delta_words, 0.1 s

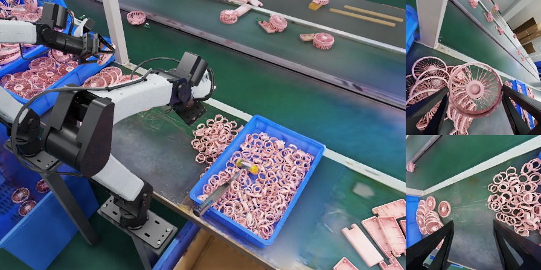R -48 632 667, 3 79 61, 68 43 -59, 70. L -337 614 910, 69 59 42, 72 -60 -34, 89. Camera 775, 0 75 66, 100 0 0

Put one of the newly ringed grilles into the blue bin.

R right 27 down 13 near 22 tipnear 14 ccw 5 tipright 5 close 1 L left 30 down 15 away 19 tipaway 1 cw 2 tipleft 16 close 12
